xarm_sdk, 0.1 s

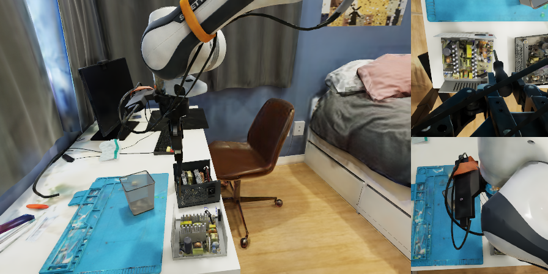R 540 289 243, -2 0 -100, 94 -34 -2, 21. Camera -1 456 535, 83 -38 -40, -43 -90 -2
arm.set_servo_cartesian([540.2, 289.4, 242.5, -179.0, 0.2, 69.9])
arm.set_gripper_position(208)

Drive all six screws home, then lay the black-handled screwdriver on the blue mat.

arm.set_servo_cartesian([548.7, 284.4, 249.9, -179.7, -0.3, 76.5])
arm.set_gripper_position(3)
